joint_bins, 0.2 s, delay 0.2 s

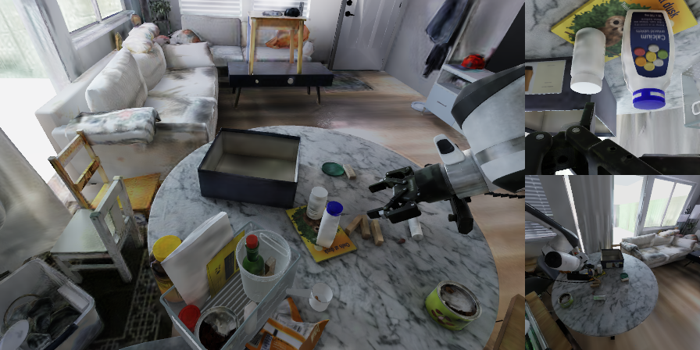R joints 50 -10 -60 -149 99 160 -135, 507 -51 170, 64 34 -69, -49 87 -3, 88. Camera 358 441 591, 57 -53 -63, -65 -76 5

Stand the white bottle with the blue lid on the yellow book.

129 128 127 128 131 128 126 255
